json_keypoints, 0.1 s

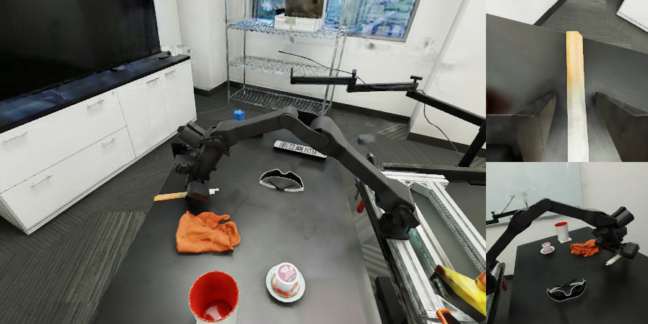R 591 -96 14, 52 14 -84, 25 -97 0, 49. Camera 366 475 581, 7 -79 -61, -100 -9 0
{"arm": {"points": [528.6, -111.9, 115.3, 582.3, -62.0, 14.2, 599.8, -129.1, 14.1]}}

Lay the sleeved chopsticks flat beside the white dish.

{"arm": {"points": [528.8, -111.7, 115.2, 587.2, -79.1, 14.2, 595.7, -111.6, 14.2]}}
